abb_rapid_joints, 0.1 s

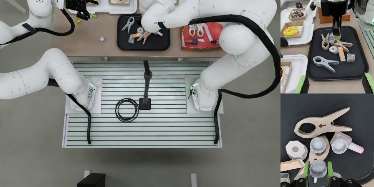R joints 26 -1 23 -134 -1 133 62, 325 -24 70, 0 0 -100, -19 -98 0, 30. L joints -54 -58 59 -157 -21 127 96, 352 251 216, -2 -90 -44, -100 2 0, 88. Camera -315 8 1108, 22 1 -98, 1 -100 -1
T_ROB_R: MoveAbsJ [26.4,-1.4,23.3,-133.9,-1.2,133.5,62.3], vmax, fine, tool0;
T_ROB_R: g_MoveTo 30.2;
T_ROB_L: MoveAbsJ [-54.4,-58.1,59.0,-157.4,-20.7,127.4,96.3], vmax, fine, tool0;
T_ROB_L: g_MoveTo 87.6;

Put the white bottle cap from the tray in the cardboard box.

T_ROB_R: MoveAbsJ [26.4,-8.3,21.8,-132.6,2.3,125.5,58.4], vmax, fine, tool0;
T_ROB_R: g_MoveTo 0.4;
